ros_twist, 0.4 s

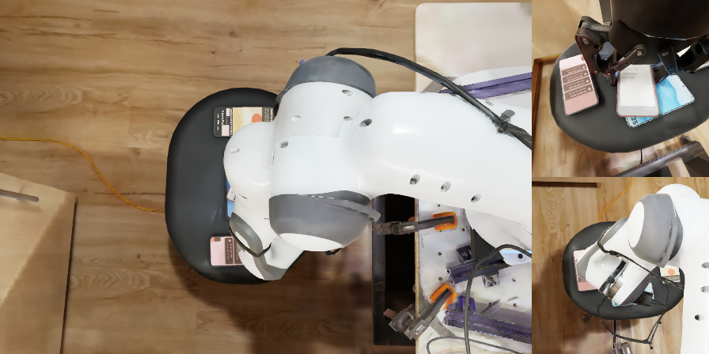R 393 -51 -449, 0 0 -100, -33 -94 0, 88. Camera 382 62 856, 0 -12 -99, -100 0 0

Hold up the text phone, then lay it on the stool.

twist: {linear: {x: 0.001, y: 0.001, z: -0.003}, angular: {x: 0.00, y: 0.00, z: 0.00}}
gripper: {position: 0.085}
